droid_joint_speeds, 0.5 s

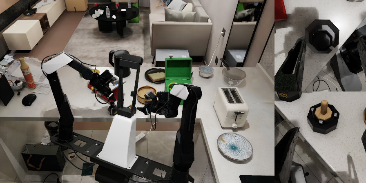R joints 44 98 -25 -59 17 -27, 269 -22 109, 33 84 -42, 93 -37 1, 68. L joints -51 73 -41 14 25 -8, 244 169 129, 43 -25 -87, -50 -86 -1, 54. Camera -623 -373 1003, 71 31 -63, 39 -92 -1

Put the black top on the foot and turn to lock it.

[0.00, 0.00, 0.00, 0.00, 0.00, 0.00, 0.32, 0.06, -0.05, 0.01, 0.02, -0.05, 0.07, 0.46]
